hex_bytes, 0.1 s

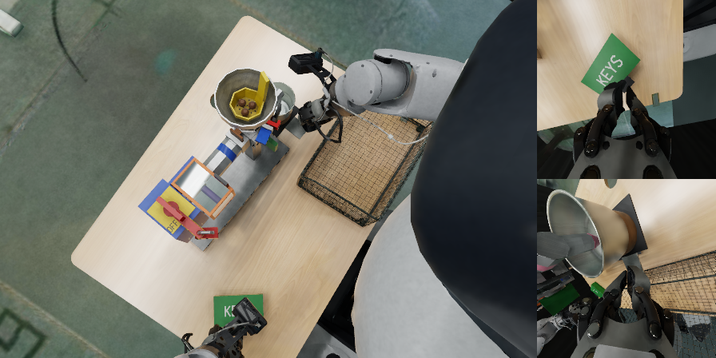R 74 944 327, -50 87 0, 81 46 35, 0. L -69 1022 -141, 28 93 25, 68 -1 -74, 0. Camera 1107, 0 98 20, 100 0 0

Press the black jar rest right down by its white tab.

7D78278788057F680DFFF800800800800800800FFF
